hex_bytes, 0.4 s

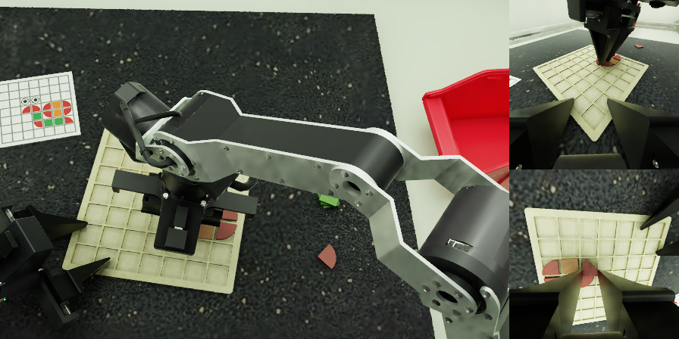R -29 668 263, -8 99 8, -99 -9 13, 23. L -141 677 222, 64 58 50, 59 5 -80, 54. Camera 691, 9 89 44, 100 -10 0

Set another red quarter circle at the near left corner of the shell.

8067EB80980080A815D0A80080080080B7FF7F6675
